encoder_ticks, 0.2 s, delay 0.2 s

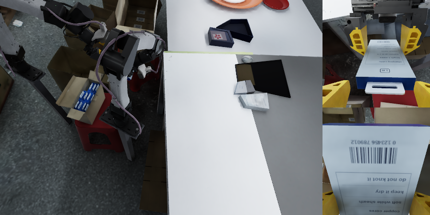R joints 1 96 61 -73 -45 67, 224 -186 120, -22 71 -67, -95 -30 0, 66. L joints -62 98 79 -27 7 8, 207 -115 196, 22 -66 -72, -95 -31 -1, 66. Camera -275 -604 865, 46 17 -87, 47 -88 7
2062,3139,2743,1223,1535,2808,66,1344,3161,2945,1737,2132,2137,66

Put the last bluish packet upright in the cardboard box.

2062,3139,2743,1223,1535,2807,61,1343,3169,2938,1737,2135,2131,52
